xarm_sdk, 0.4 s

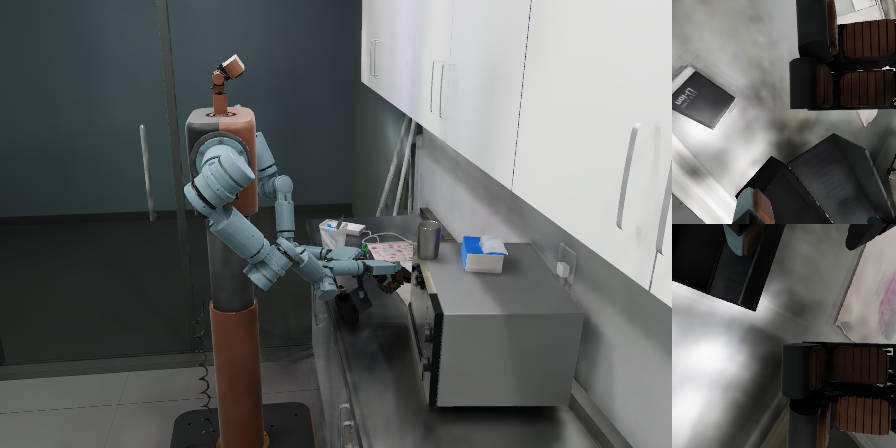R 488 -47 84, -6 -8 -100, -100 8 5, 145, tips -77 -41 124, -124 -202 93, -100 -216 87, -14 -82 62, 5 -92 54. L 415 63 56, 8 -14 -99, 97 -21 11, 142, tips -76 49 119, -117 209 88, -91 220 85, -12 82 61, 8 92 53. Camera 79 -1831 992, 13 93 -34, 99 -14 0
right.set_servo_cartesian([488.0, -47.3, 83.7, 176.9, -4.7, -94.4])
right.set_gripper_position(850)
right.move_thumb(-77.5, -40.5, 123.8)
right.move_index(-124.3, -202.3, 93.1)
right.move_middle(-100.1, -216.4, 86.9)
right.move_ring(-14.3, -81.8, 61.7)
right.move_little(5.5, -92.2, 53.6)
left.set_servo_cartesian([415.0, 63.4, 56.1, 173.8, 6.7, 76.9])
left.set_gripper_position(820)
left.move_thumb(-75.9, 49.3, 119.5)
left.move_index(-117.1, 208.7, 88.2)
left.move_middle(-90.9, 219.9, 85.2)
left.move_ring(-12.1, 82.4, 61.2)
left.move_little(8.3, 91.8, 53.2)

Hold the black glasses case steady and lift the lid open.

right.set_servo_cartesian([489.6, -48.2, 84.5, 177.0, -4.8, -93.9])
right.set_gripper_position(848)
right.move_thumb(-78.7, -40.9, 123.9)
right.move_index(-123.9, -201.7, 93.8)
right.move_middle(-99.7, -215.8, 87.6)
right.move_little(5.4, -91.9, 52.8)
left.set_servo_cartesian([415.1, 63.6, 55.9, 173.8, 6.6, 76.9])
left.set_gripper_position(839)
left.move_thumb(-77.0, 49.7, 119.6)
left.move_index(-116.8, 208.2, 88.8)
left.move_middle(-90.7, 219.4, 85.6)
left.move_ring(-12.1, 82.3, 61.0)
left.move_little(8.3, 91.6, 52.8)
